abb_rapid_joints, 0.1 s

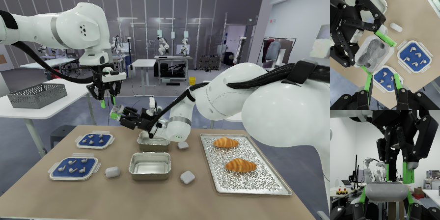R joints 38 26 -4 -111 127 88 -140, 459 172 299, -12 89 43, 99 14 0, 60. L joints -5 -7 -17 -100 -2 94 115, 482 200 327, -1 -1 -100, -71 71 0, 36. Camera -83 -43 575, 90 0 -44, 1 -100 1
T_ROB_R: MoveAbsJ [37.7,25.7,-3.5,-110.5,127.4,87.6,-139.7], vmax, fine, tool0;
T_ROB_R: g_MoveTo 59.8;
T_ROB_L: MoveAbsJ [-4.5,-6.5,-17.3,-100.2,-2.3,94.1,114.8], vmax, fine, tool0;
T_ROB_L: g_MoveTo 35.6;

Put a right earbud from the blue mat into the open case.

T_ROB_R: MoveAbsJ [37.7,25.7,-3.5,-110.5,127.4,87.6,-139.8], vmax, fine, tool0;
T_ROB_R: g_MoveTo 19.4;
T_ROB_L: MoveAbsJ [-2.0,-6.1,-15.8,-104.6,-1.8,99.4,96.4], vmax, fine, tool0;
T_ROB_L: g_MoveTo 35.9;
